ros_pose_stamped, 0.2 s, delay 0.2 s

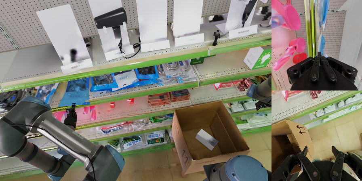R 376 -788 -129, 8 -3 -100, -34 -94 0, 87. L 575 480 13, 99 -2 -11, 11 0 99, 0. Camera -84 46 914, 62 0 -79, -13 -99 -10
right_pose: {position: {x: 0.3759, y: -0.7882, z: -0.1291}, orientation: {x: 0.984, y: -0.171, z: 0.041, w: 0.008}}
right_gripper: {position: 0.0872}
left_pose: {position: {x: 0.5751, y: 0.4797, z: 0.0134}, orientation: {x: 0.533, y: 0.521, z: 0.467, w: 0.476}}
left_gripper: {position: 0.0003}

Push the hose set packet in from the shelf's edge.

right_pose: {position: {x: 0.3758, y: -0.7882, z: -0.1292}, orientation: {x: 0.984, y: -0.172, z: 0.041, w: 0.008}}
right_gripper: {position: 0.0874}
left_pose: {position: {x: 0.5953, y: 0.4803, z: 0.0145}, orientation: {x: 0.533, y: 0.521, z: 0.467, w: 0.476}}
left_gripper: {position: 0.0000}
